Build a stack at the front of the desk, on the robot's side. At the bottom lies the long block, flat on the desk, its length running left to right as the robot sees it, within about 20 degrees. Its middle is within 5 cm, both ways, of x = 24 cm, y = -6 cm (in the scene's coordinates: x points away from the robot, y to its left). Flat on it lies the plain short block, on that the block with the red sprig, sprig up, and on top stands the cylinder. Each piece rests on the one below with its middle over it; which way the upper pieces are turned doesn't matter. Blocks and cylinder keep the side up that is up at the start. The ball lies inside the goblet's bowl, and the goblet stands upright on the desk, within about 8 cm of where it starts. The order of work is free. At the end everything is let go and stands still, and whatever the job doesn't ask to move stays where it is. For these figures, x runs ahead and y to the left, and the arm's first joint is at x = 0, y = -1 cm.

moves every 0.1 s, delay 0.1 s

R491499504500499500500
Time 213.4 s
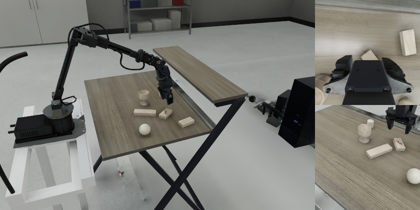C531 R509626473525597500463509592056

R482497508501499501500
R469499503503508508500
R460500499505518514500
R460504494503527522492
R463507492502532527492
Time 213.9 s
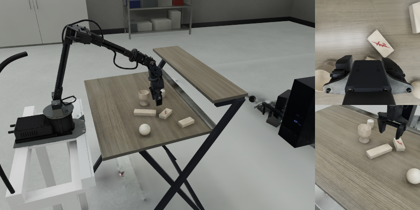C531 R494628473506600499482502598053

R477509495501523519495
R489510497500513510500
R494507496500508505500
R497504496500504504500
R498503496500503503500
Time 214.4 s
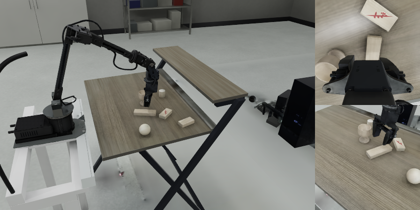C531 R488629473490600500501500600048

R498502497500503502500
R499501497501503501500
R499502497501503502500
R499501498
hold
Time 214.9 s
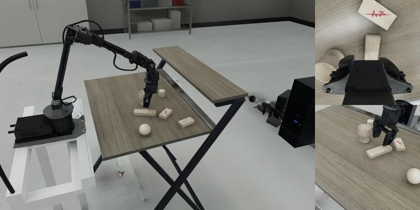C531 R488630472489599501503500600048

hold
hold
R500510496499502501500
R500519492499503501500
R500523493
R500523496
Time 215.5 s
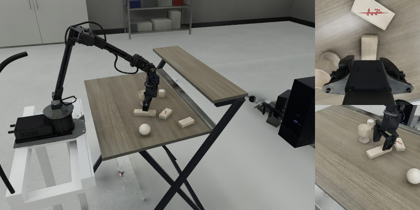C531 R487635470486599500507501600048

R500516498
R500508499
R501502500500500500471
R501499500500500499471
R502499500500500499485
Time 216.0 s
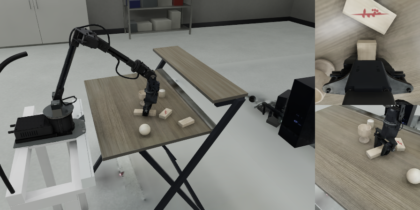C531 R487639470485599500507501600029

R502499500500500499491
R501499500500500499491
R501499500500500499491
hold
R499491499
R497482499
R488478488499511499490
R480474476499522498490
R478478471500534496490
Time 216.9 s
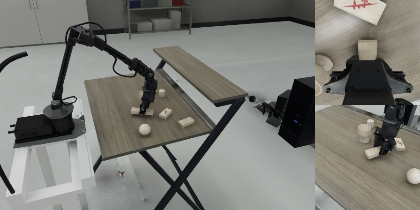C531 R482634465484599500522503597029

R479484471500543495490
R479490472500544496490
R481493473501544497490
R481499473502542498490
R480503472502539498490
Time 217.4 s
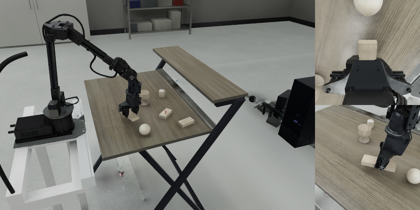C531 R470631452490599511585502552029

R487508480501526499490
R496509490500514499490
R501505497500506498490
hold
hold
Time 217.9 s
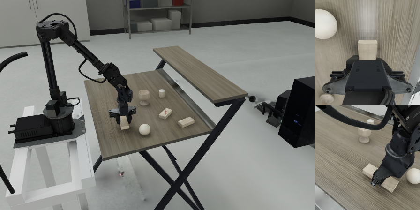C531 R467634446495599514596501529029

hold
hold
R500507501
R499514501501501499490
R498514500
R497514500
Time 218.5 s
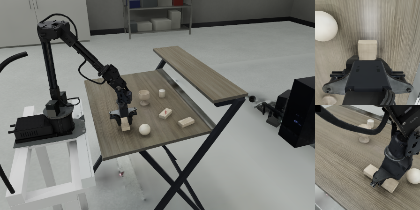C531 R467637447499599515596497526029

R498509500
R498504500
R499501500500499500520
R499501500500499500520
R499501500500499500513
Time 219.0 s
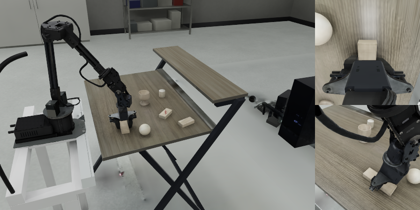C531 R467639447499599515597497526046

hold
hold
hold
R502491501
R503482502499498498500
R509468502499492497500
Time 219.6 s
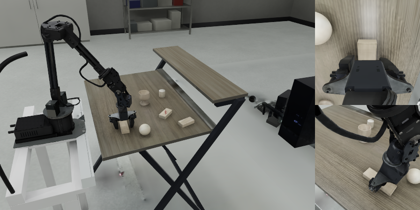C531 R466638447496599516596499527048

R514457502499487496500
R533459502498474493500
R545466503498463492500
R550481506497460493500
R549493507497458495500
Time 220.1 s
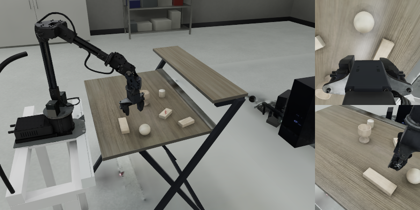C531 R482621447501599512572491569048

R546502508497457497500
R545505508497458497500
R545507508496458498500
R546509508496457498500
R548513508496457499500
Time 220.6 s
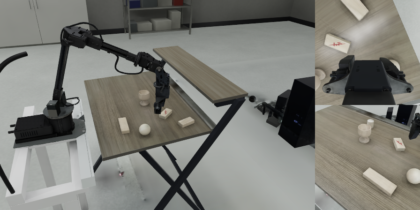C531 R506622449501600506500494600048

R551516509496458500500
R544519509497467500500
R536522509498475501500
R521520507498485501500
R509517506499492500500
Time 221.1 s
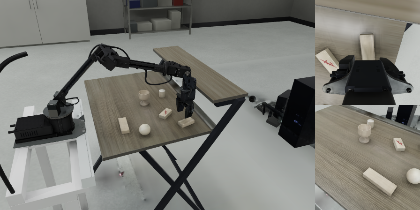C531 R526630451500600502449498586048

R502508506499495501500
R502499505
R502497506
R501498505
R501498505
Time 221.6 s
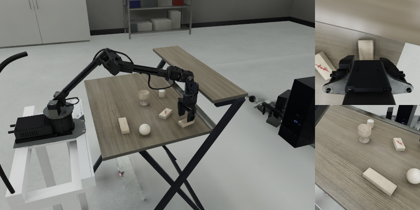C531 R526632451499600502446498584048

R501498505
R501499504
R500499502
hold
hold
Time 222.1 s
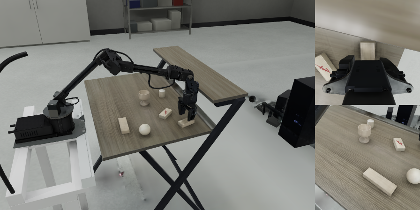C531 R527632452500600501445499583048

hold
R499508501
R498518500500500499500
R498521500
R497522500
R499515500
R499509500
R500503500500500499471
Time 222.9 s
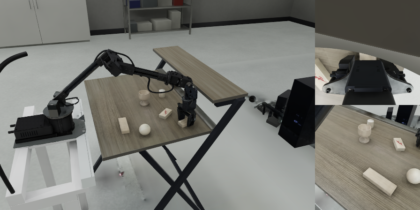C531 R526639452501600501445500583048

R500500500500500499471
R500500500500500500484
R501500500500500499492
R501500500500500499492
R500500500500500499491
R500490499
R499480498501501499490
R481472497501496500490
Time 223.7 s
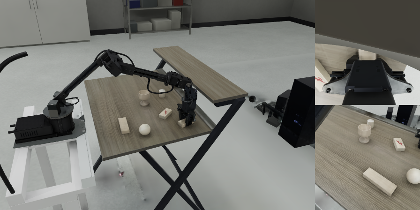C531 R526639452501600501445500583029

R464465496501491500490
R450463495501482498490
R441467494501475496490
R434476493501472497490
R434481493501470497490
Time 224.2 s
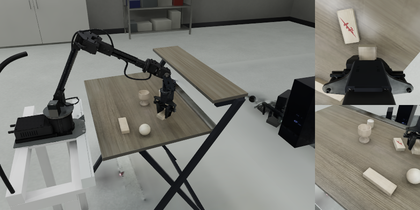C531 R499628450498600501416498555029

R433488493501471497490
R434493493501472497490
R447502493501480498490
R459510493501487497490
R478513494501493498490
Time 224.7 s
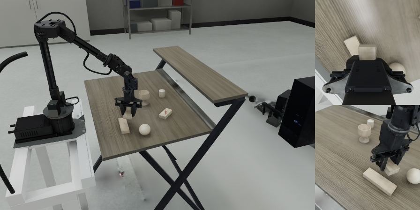C531 R469629447499600500400499509029

R491513497500498499490
R499507498
R498503498
hold
hold
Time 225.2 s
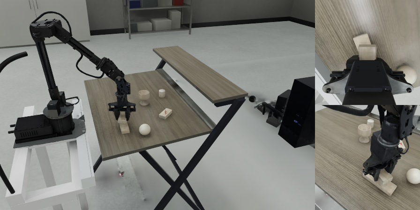C531 R467631447501600501400501507029

hold
hold
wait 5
R499507499
R498513499501499500490
R497514500
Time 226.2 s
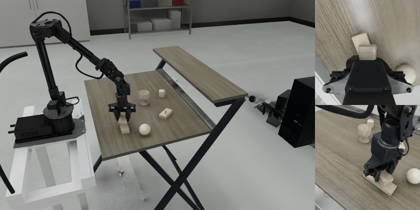C531 R468633446503600501400503506029

R497514500
R498509501
R498505501
R499502501500500501520
R499501501500500501520
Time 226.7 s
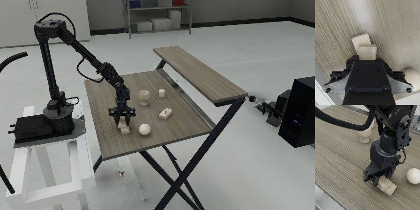C531 R467636446503600501400502506034

R499501501500500501513
hold
hold
hold
hold
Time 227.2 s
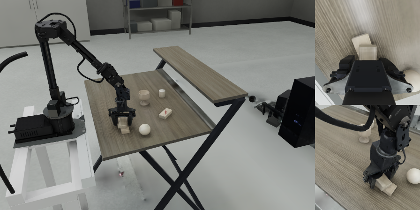C531 R467636446502600501400502506047

hold
R502491501
R503483502500499499500
R510471505500501498500
R514464507499503498500
R534467515499508496500
R547476523499512497500
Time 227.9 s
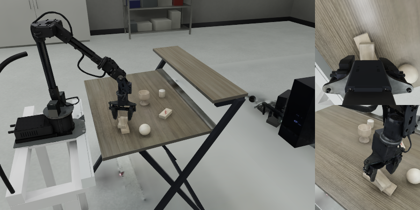C531 R471626448500600501401500515047

R554488528499514498500
R553503530500515502500
R552511530500515502500
R551515529499515502500
R540518525499510502500
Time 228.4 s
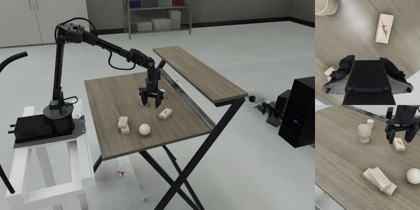C531 R499624462501600502411500546047

R531520520499506501500
R516517512499503501500
R507514506499501501500
R503506503
R502500502
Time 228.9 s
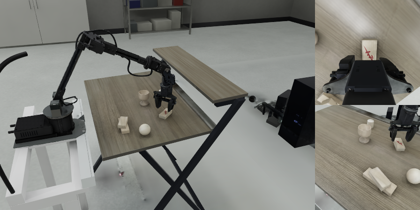C531 R506632467498600501415498552047

R502498502
R502498502
R501498501
hold
hold
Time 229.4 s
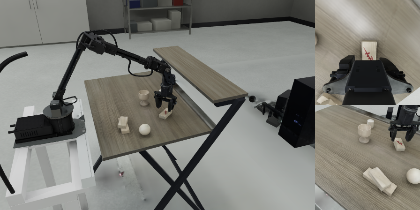C531 R507632467499600501414499552047

hold
R500508500500500499500
R499518499500501498500
R497522499
R494523499
R496516499
R497509499
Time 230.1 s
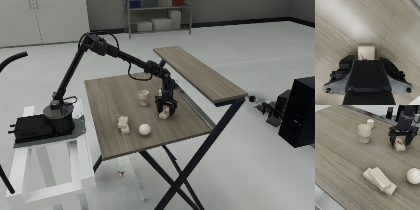C531 R508638468503600501415502552047

R498504500500500500471
R498501500500500500471
R497501500500500501484
R498501499500500501491
R498502499500500501491
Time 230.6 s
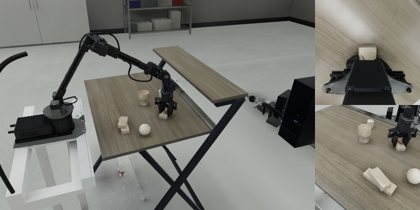C531 R508639468503600501415502553029

R498501499500499501491
R498501500
R498501499
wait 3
R499491497500501500490
R499481496501502499490
R482474489501503499490
R467469481501504499490
R456467477501507498490
R450470471501511497490
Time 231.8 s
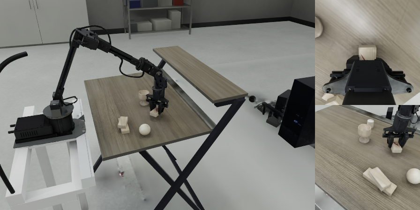C531 R493632462498600500416498554029

R448476469502512497490
R448479470502512496490
R457487474501510496490
R465494478501508497490
R481501486501505497490
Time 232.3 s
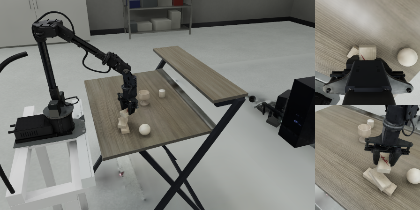C531 R468626449499600501425498566029

R493506492501504497490
R500504496500502498490
R501500498
R503499498
R503498498
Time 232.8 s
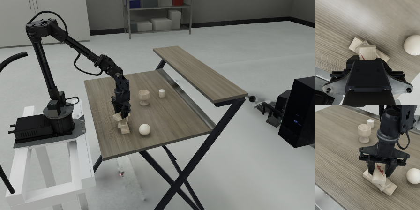C531 R466628447500600501427499568029

R502498498
R502498499
R502499499
R502499499
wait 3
R500507500501501499490
R499514499501501498490
R497515500
R496513501
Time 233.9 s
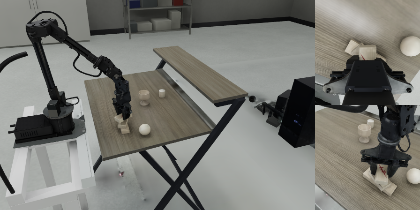C531 R467630446507600502428503569029

R496509501
R497506501
R498504501500500501520
R498502501500500501520
R497502501500500502512
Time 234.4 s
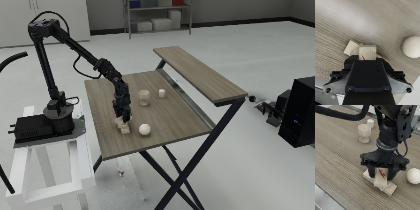C531 R467631446507600502428504569046

R497502501
R498501501
R498501501
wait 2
R503491500500500499500
R505482500500499497500
R506471499500499497500
R505462499
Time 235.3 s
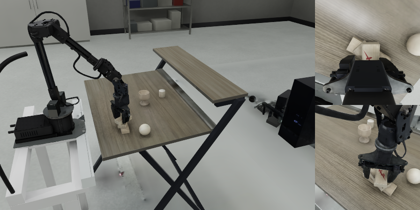C531 R465629446501600502428499569046

R518467492499502497500
R528477485499503497500
R538495476499507500509
R544509470499511503509
R536520473499510504505
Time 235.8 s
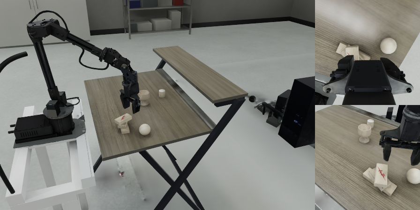C531 R481620440505600501433502575055

R527524479499507503500
R514519489499505502500
R508514494499503500500
R503506496
R502500496
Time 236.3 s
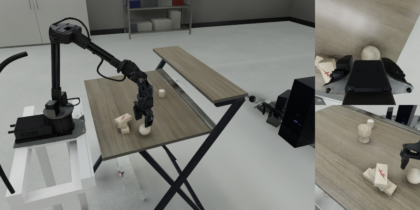C531 R487628436500600501438499579055

R503498497
R502499497
R502499497
R503498497
R502499498
R502499498
hold
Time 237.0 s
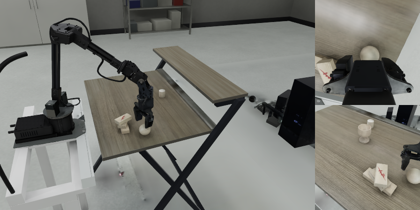C531 R487628436500600501439499579055

hold
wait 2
R498510500
R496521501
R493525501
R492524501
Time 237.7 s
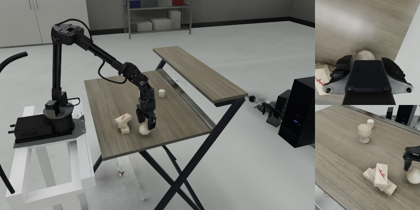C531 R489633435505600500439503579055

R494517501
R496509501
R497503501500500501475
R497500501500499501475
R497500501500499501486
